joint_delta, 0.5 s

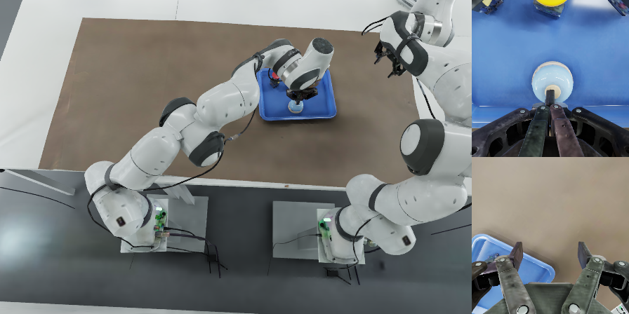R joints -61 3 50 -112 -3 113 46, 558 -504 206, 0 0 -100, -80 -60 0, 71. L joints -58 53 2 -52 -1 105 -58, 483 -207 60, 0 1 -100, 10 -100 -1, 0. Camera -152 28 1127, 33 1 -94, 6 -100 1

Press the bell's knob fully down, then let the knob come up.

R500500500500500500500501 L500494500498501499500500
